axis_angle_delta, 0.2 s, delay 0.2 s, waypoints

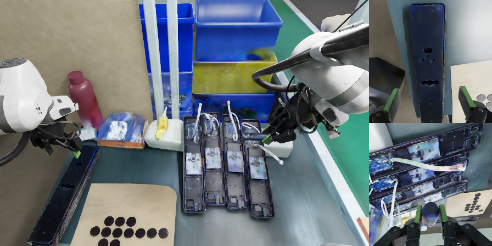R 415 -243 235, 7 43 -90, -98 18 1, 26. L 423 404 135, -2 0 -100, -11 -99 0, 86. Camera -51 4 757, 71 0 -71, 0 -100 0

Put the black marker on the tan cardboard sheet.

right position: -2.6 5.8 -0.4; rotation: -0.16 0.77 0.62 2.4; gripper: 0.0
left position: 0.0 0.0 0.0; rotation: 0.75 -0.66 0.02 0.2
